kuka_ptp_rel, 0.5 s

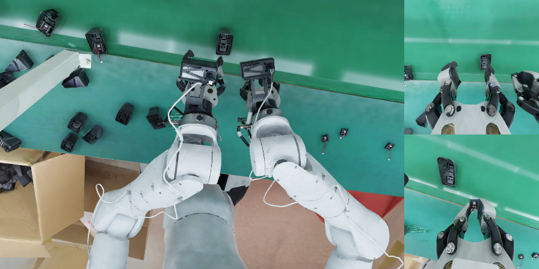R joints -33 -69 21 -85 -40 39 68, 483 -40 64, 38 13 -91, 32 -95 0, 14. L joints 65 -88 -60 -96 89 32 -72, 509 97 110, 64 2 -77, 3 -100 0, 58. Camera 701 138 765, -51 -9 -85, 17 -99 1

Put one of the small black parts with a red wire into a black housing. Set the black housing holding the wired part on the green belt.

R: PTP_REL {A1 1.41, A2 -8.91, A3 -0.69, A4 8.98, A5 -1.87, A6 5.73, A7 -0.71}
R: GRIP(0.0)
L: PTP_REL {A1 3.25, A2 6.66, A3 -4.11, A4 -10.69, A5 -3.44, A6 -4.24, A7 -0.48}
L: GRIP(58.6)
